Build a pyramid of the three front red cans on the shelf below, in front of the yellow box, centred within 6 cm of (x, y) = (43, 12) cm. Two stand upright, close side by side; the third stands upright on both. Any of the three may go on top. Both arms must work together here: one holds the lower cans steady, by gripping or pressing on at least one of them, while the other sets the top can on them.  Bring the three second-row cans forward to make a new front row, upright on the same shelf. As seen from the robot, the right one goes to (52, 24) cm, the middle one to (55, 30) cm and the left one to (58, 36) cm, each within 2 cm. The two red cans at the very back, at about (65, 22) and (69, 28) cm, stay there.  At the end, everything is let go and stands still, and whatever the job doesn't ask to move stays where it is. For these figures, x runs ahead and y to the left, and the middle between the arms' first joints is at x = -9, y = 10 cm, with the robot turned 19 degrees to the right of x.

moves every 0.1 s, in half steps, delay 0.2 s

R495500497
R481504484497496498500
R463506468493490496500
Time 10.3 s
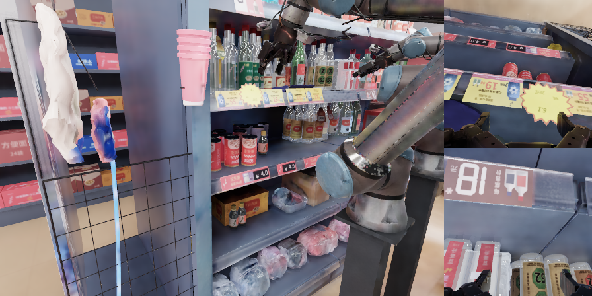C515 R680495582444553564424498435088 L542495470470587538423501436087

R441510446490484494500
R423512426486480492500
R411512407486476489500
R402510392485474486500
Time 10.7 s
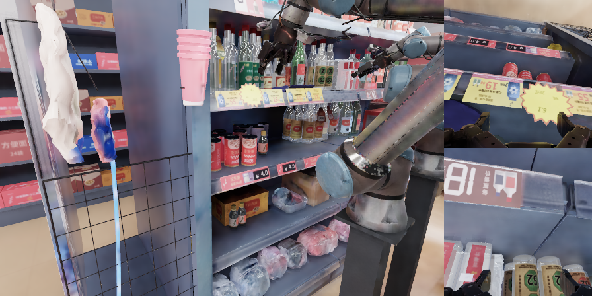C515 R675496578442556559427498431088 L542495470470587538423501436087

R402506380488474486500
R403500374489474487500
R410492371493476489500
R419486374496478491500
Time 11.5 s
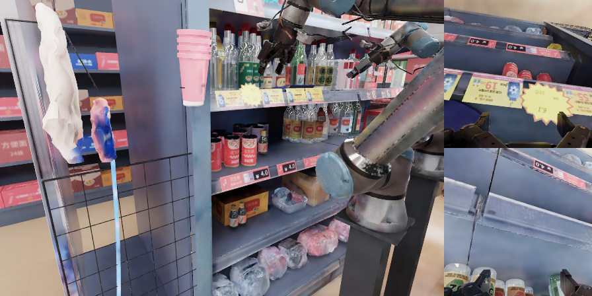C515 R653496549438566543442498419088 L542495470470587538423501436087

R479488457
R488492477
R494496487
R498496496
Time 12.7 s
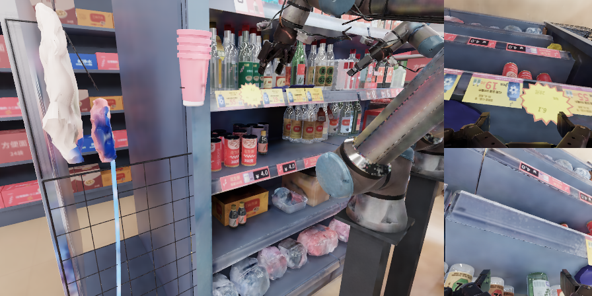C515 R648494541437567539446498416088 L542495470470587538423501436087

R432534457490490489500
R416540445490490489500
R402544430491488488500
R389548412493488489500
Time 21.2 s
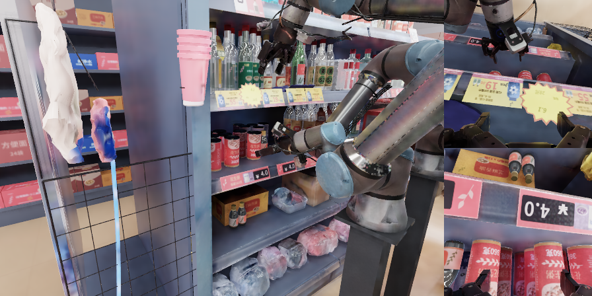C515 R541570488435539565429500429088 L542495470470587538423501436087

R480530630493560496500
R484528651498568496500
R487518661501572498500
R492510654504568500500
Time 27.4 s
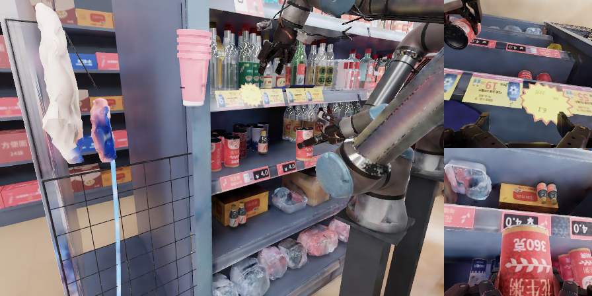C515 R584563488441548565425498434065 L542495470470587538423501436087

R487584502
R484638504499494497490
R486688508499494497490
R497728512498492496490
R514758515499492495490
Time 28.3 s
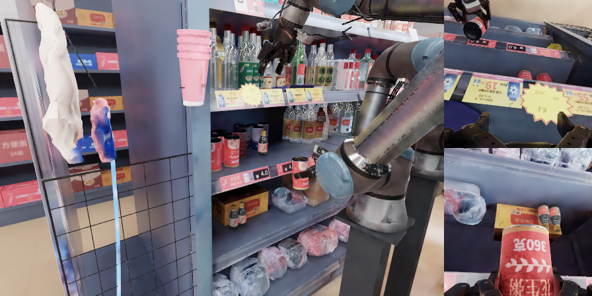C515 R584601489439549562428499431065 L542495470470587538423501436087

R584708523500492496490
R583680522501494498490
R570636516
R548588513
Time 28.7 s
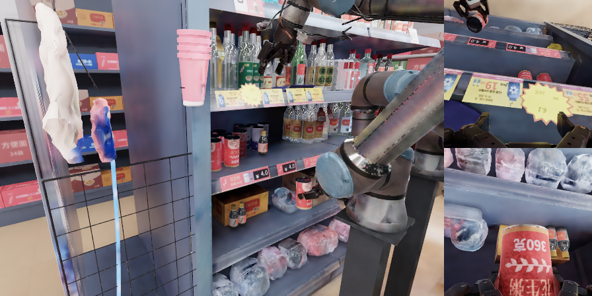C515 R592626492438550560430499428065 L542495470470587538423501436087

R530552509
R516528505
R508516502
R503510502
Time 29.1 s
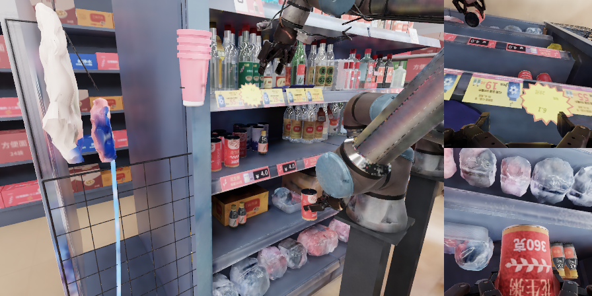C515 R598636493437550560431500428065 L542495470470587538423501436087

R502506501
hold
hold
hold
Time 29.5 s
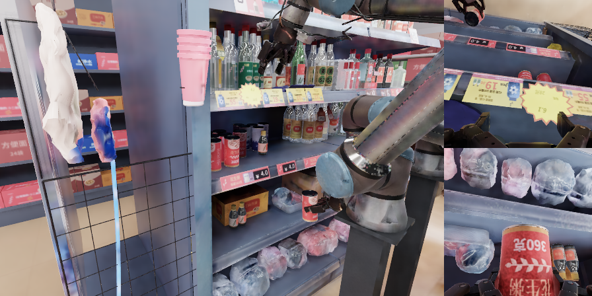C515 R598637493437550560431500428065 L542495470470587538423501436087

hold
hold
hold
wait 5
R487506502500498500490
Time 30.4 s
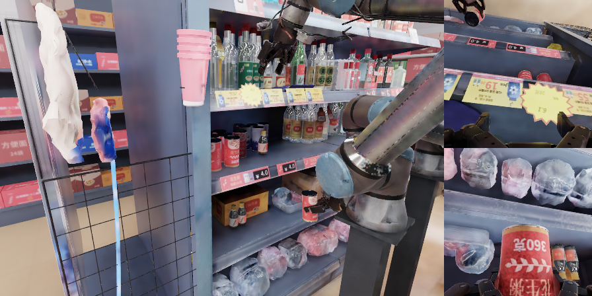C515 R598637493437550560431500428065 L542495470470587538423501436087

R451526508500496500490
R401552517502492504490
R350578531503488507490
R311596547507484509490
R290600562510484511490
R292594573513482513490
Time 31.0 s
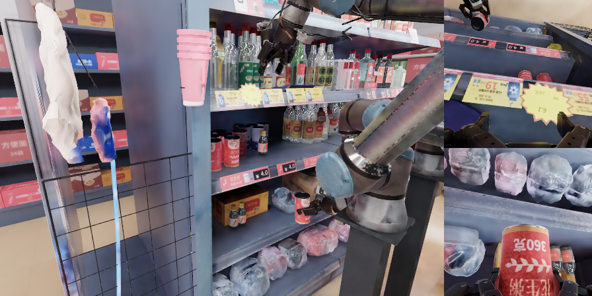C515 R585643495434548558434499425065 L542495470470587538423501436087

R315580575513484513490
R359560564513488510490
R408540545508492507490
R447524529505496503490
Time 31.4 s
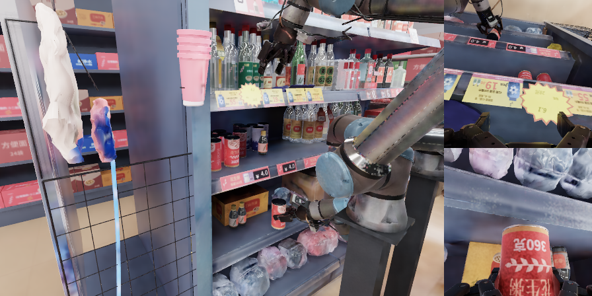C515 R560654503428541555439499421065 L542495470470587538423501436087

R475514515
R489510507
R496508502
R499506502
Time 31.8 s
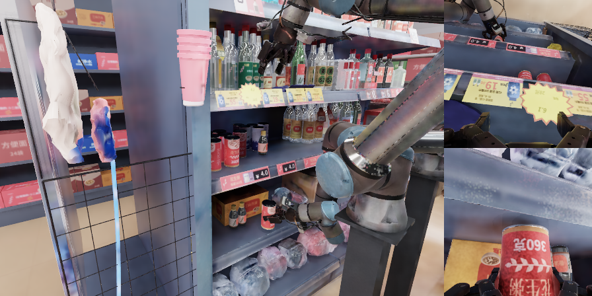C515 R554656507426539555440500420065 L542495470470587538423501436087

R502506501
hold
hold
hold
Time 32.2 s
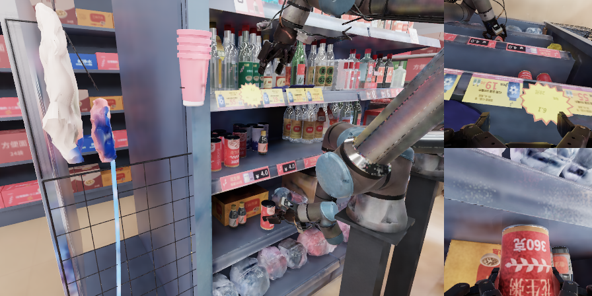C515 R554657507426539555440500420065 L542495470470587538423501436087

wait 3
R500500500
R500502500
R498506499
R498508499
R498508499
R498506499
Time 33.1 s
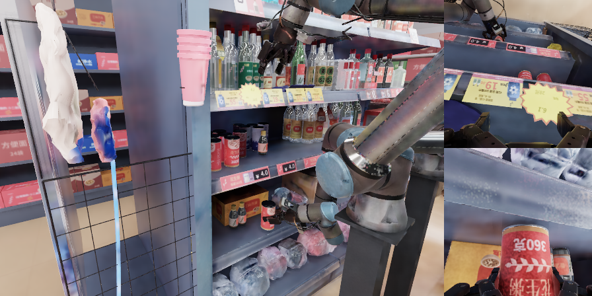C515 R554657507426539555440500420065 L542495470470587538423501436087

R500504500499500502523
R500502500499500502523
R500500500499500502523
R500498500499500502523
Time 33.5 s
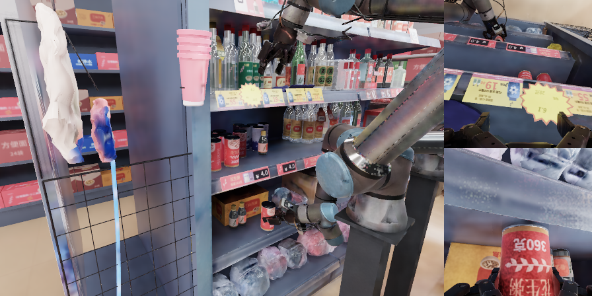C515 R554658507426539555440500420065 L542495470470587538423501436087

R512490491500500500522
R525480482500500500505
R545456464
R558432451500498500500
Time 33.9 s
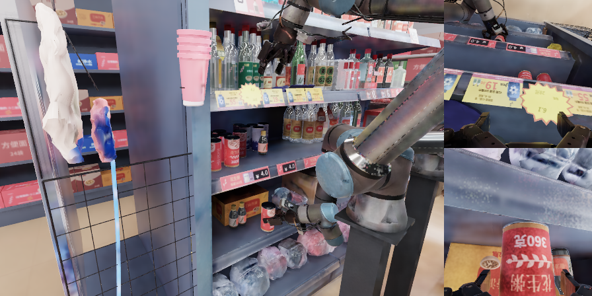C515 R555658507426539555440499420088 L542495470470587538423501436087

R563402438499496497500
R563378430499494497500
R552354426498492496500
R544340424498490496500
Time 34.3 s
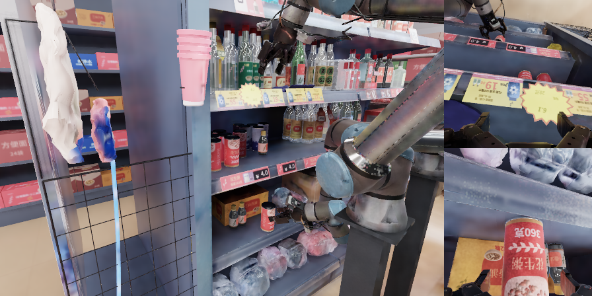C515 R561649500425539554441499419088 L542495470470587538423501436087

R531372441498492496500
R523368442498492496500
R520364440498492496500
R511348435498492496500
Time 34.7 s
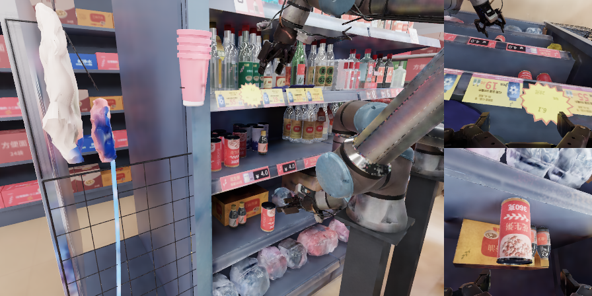C515 R566632492424541551444499417088 L542495470470587538423501436087

R507334430498492496500
R505370445499494497500
R493366449
R481362454
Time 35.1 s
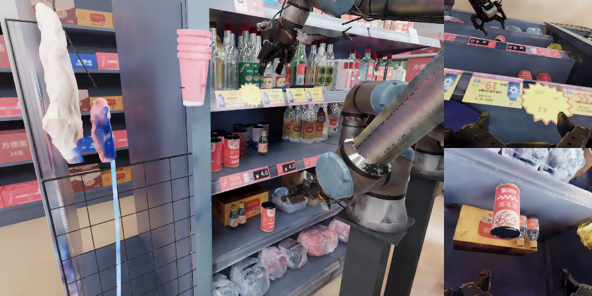C515 R567614484423543548447499415088 L542495470470587538423501436087

R462354463
R442348472
R418350488500502500500
R398352502501506503500
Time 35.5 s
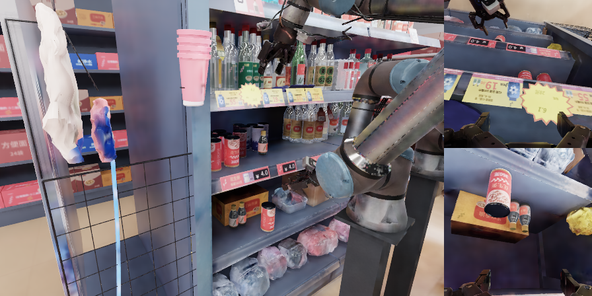C515 R564598479423543547448499415088 L542495470470587538423501436087

R417388506
R405392515501508503500
R394394520503510502500
R387390525503512502500
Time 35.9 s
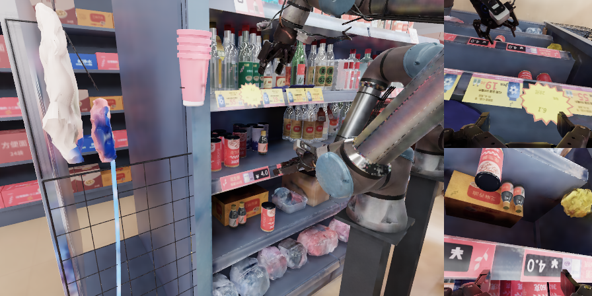C515 R553583479423542548446499416088 L542495470470587538423501436087

R382388529503512502500
R400400531503510502500
R416414531502508501500
R443438524
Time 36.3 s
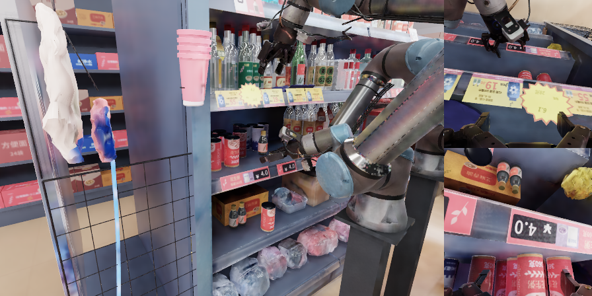C515 R540571482425541552443500418088 L542495470470587538423501436087

R466460517
R482476510
R491486507
R496490502
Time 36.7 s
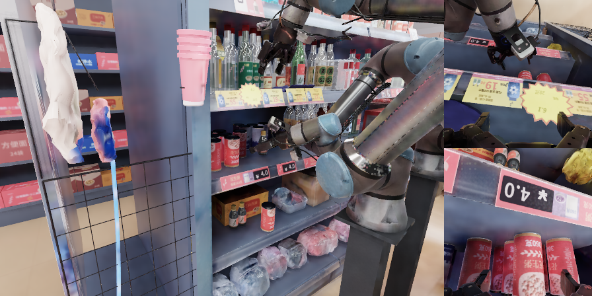C515 R533564484426541554441500419088 L542495470470587538423501436087

R499492502
R499494502
R502496501
hold
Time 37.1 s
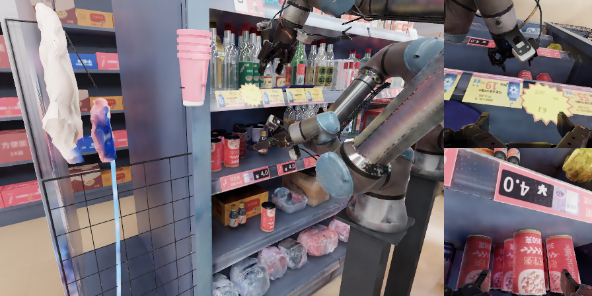C515 R532563485426541554441500419088 L542495470470587538423501436087

hold
hold
hold
hold
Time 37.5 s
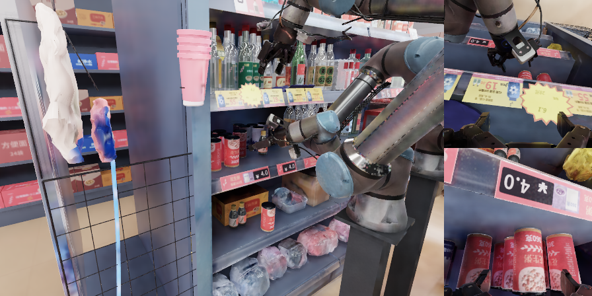C515 R533563485426541554441500419088 L542495470470587538423501436087

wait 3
R467514513500494500500
R400540545498484499500
R341566582500474500500
R329572593500472500500
R365558577500476500500
R412538552500484500500
R452522529500490500500
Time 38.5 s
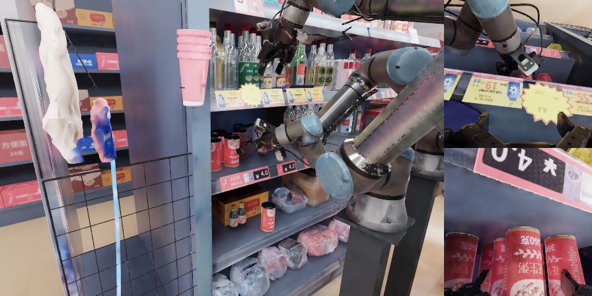C515 R515570493421541546449500414088 L542495470470587538423501436087

R476512516
R489506507
R495504504
R499504502
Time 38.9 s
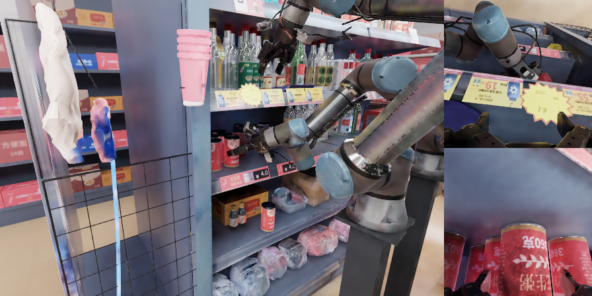C515 R510572497420541543452500412088 L542495470470587538423501436087

R500502500
hold
hold
R501498498500502500460
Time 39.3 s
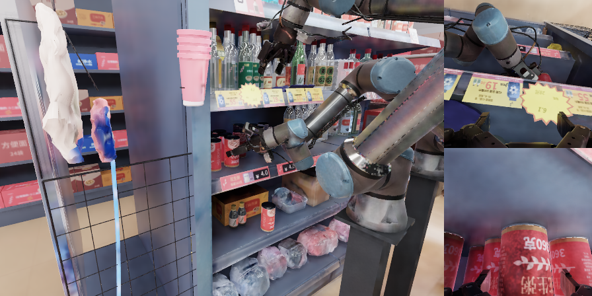C515 R509573497419541543453500412088 L542495470470587538423501436087

R501498498500502500460
R501498498500502500460
hold
R500498500500500500460
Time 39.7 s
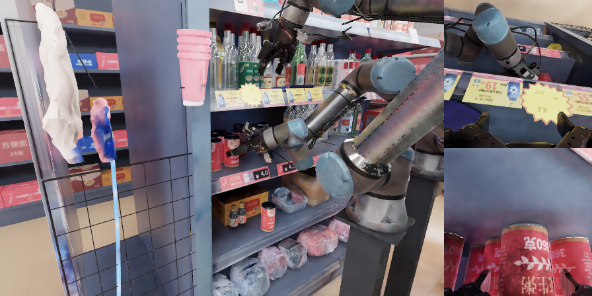C515 R509573497420541543452500412076 L542495470470587538423501436087

R500500500500500500460
R500500500500500500460
R500500500500500500460
R504484498
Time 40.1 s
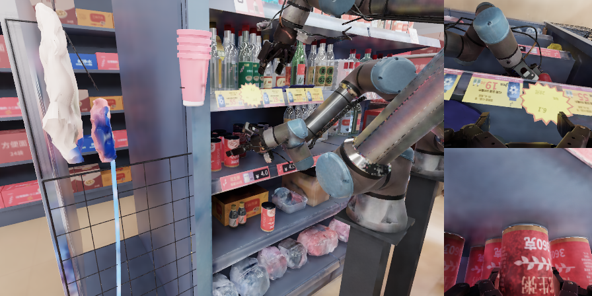C515 R509573497420541544452500412065 L542495470470587538423501436087

R507468497
R507468497
R505470499
R503480499
R503488499
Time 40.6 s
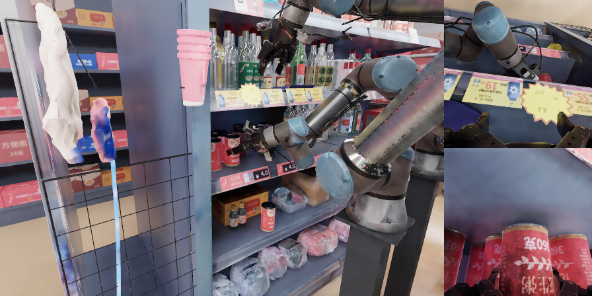C515 R510570497420541544452500412065 L542495470470587538423501436087

R500492500
hold
hold
hold
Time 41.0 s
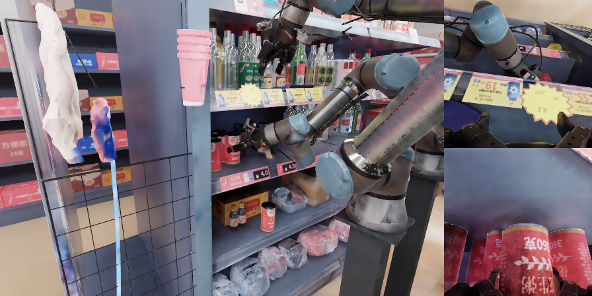C515 R510568497420541544452500412065 L542495470470587538423501436087

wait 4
R500504500
R502504501
hold
hold
hold
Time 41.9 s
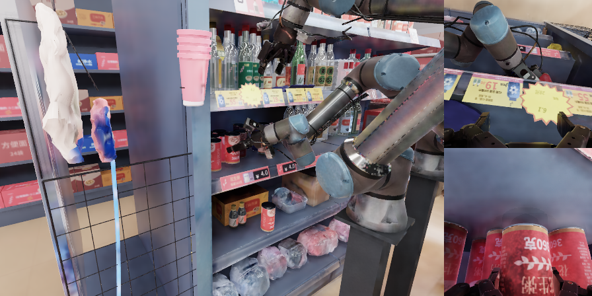C515 R510568497420541544452500412065 L542495470470587538423501436087

R512502491
R542496465499498502490
R587490433
R638478399496496507490
R686470376495496509490
R720468371492496509490
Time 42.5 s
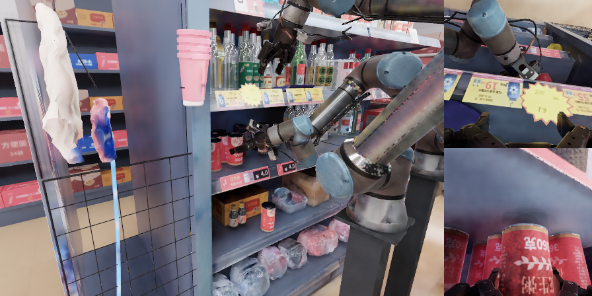C515 R517569492420541543453499412065 L542495470470587538423501436087

R679472400493496508490
R682472411493496508490
R667474428494496506490
R642478443496498507490
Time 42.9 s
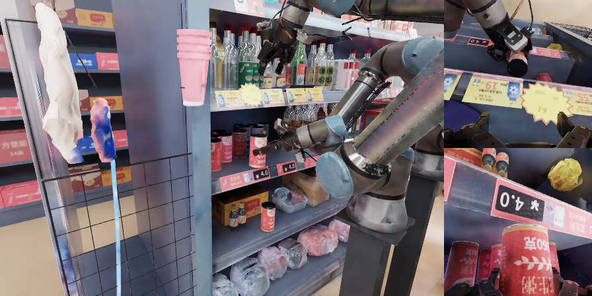C515 R540566477417540540454495411065 L542495470470587538423501436087

R603482461
R563486477
R533490487
R516492493
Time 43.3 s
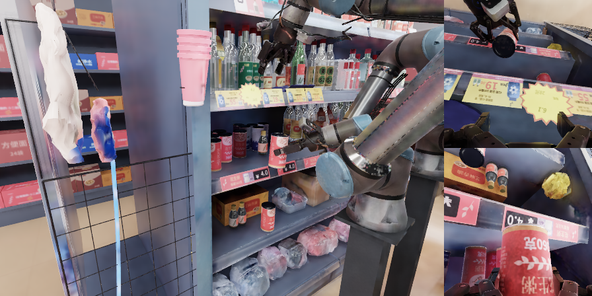C515 R556564471416538539455493411065 L542495470470587538423501436087

R507494497
R503494499
R502494501
R500496500
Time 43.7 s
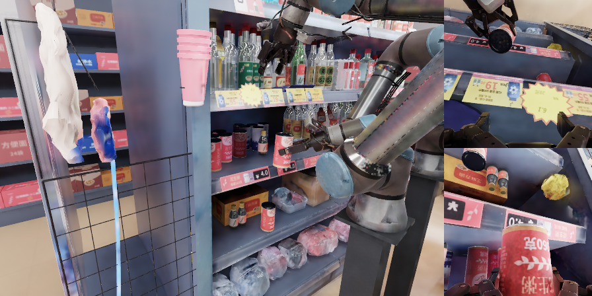C515 R558564470416538539455492411065 L542495470470587538423501436087

hold
hold
R504520505499502497490
R518576520499508495490
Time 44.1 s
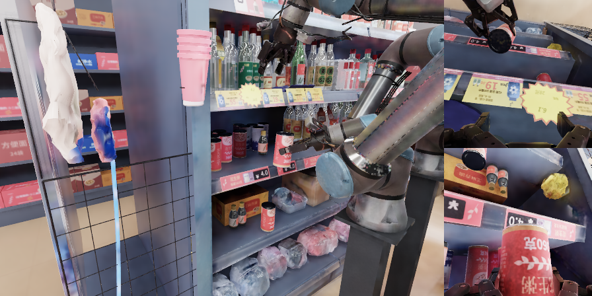C515 R558563470416538539455492411065 L542495470470587538423501436087

R544654543497516489490
R583740568496528484490
R575710561497524486490
R611750579496532484490
R589686561497524489490
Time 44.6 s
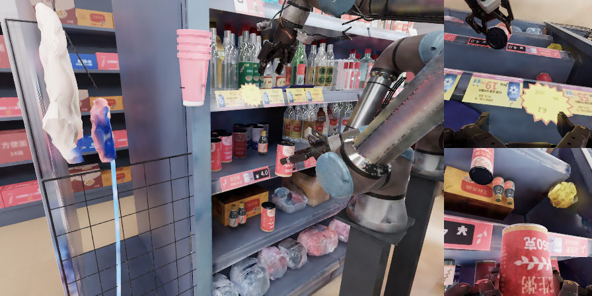C515 R564582476421542544448493415065 L542495470470587538423501436087

R629720577498530487490
R602666559499522490490
R641692573500528488490
R662696579501530487490
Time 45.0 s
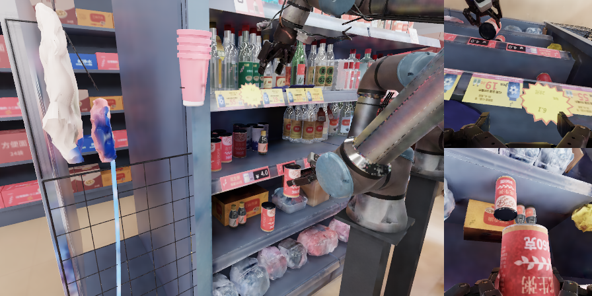C515 R576607484428546553439495421065 L542495470470587538423501436087

R636656565502524489490
R640644563502524489490
R614608550502518492490
R583576536501514494490
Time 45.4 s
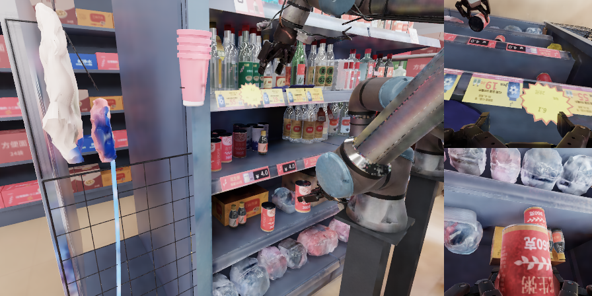C515 R592627492437549560430498428065 L542495470470587538423501436087

R554548523500508496490
R531528514
R516516508
R510510503
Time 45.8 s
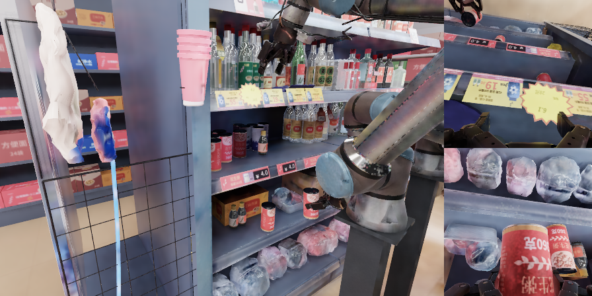C515 R602635496441550563427500432065 L542495470470587538423501436087

R505506503
R503504502
hold
hold
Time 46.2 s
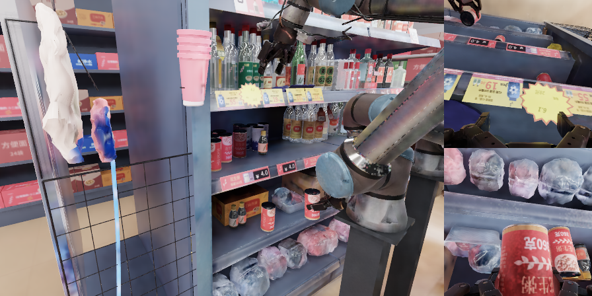C515 R603636496441550564426500432065 L542495470470587538423501436087

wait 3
R489508503
R461528511497492501490
R422556525496482502490
R381582543495472504490
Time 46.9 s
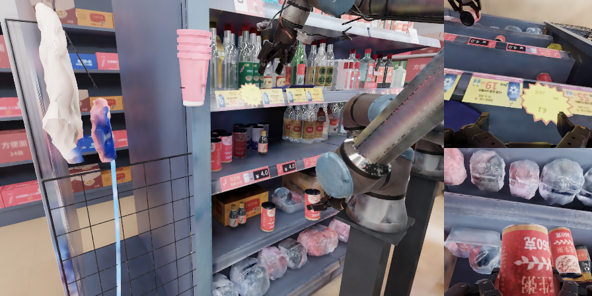C515 R602637497441551563427500432065 L542495470470587538423501436087

R351596562500462507490
R339598578504454512490
R347586588512452514490
R369570587516456516490
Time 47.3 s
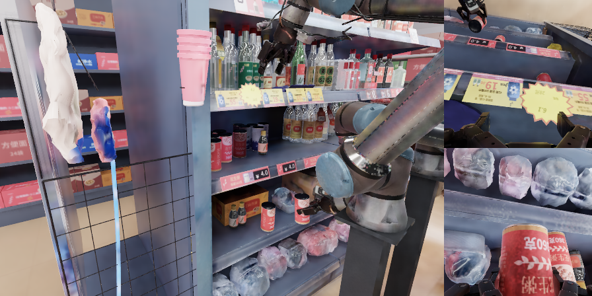C515 R588647502433551555436498424065 L542495470470587538423501436087

R403548572517466515490
R438530549514478511490
R465516530509486508490
R482508515505492503490
